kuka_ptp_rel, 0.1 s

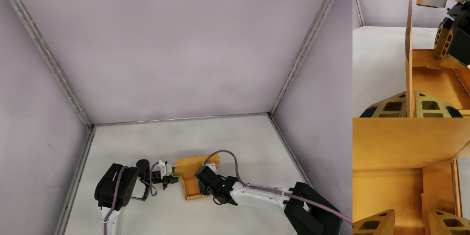R joints 45 98 53 -17 18 36, 304 -73 50, 53 9 -84, 8 -100 -6, 30. L joints -16 130 47 71 69 11, 350 42 63, 7 -99 -7, -100 -7 2, 1. Camera -41 63 884, 68 -2 -73, -7 -100 -3

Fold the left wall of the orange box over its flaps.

R: PTP_REL {A1 0.09, A2 -0.12, A3 -0.18, A4 0.19, A5 0.26, A6 0.27}
R: GRIP(30.0)
L: GRIP(0.0)
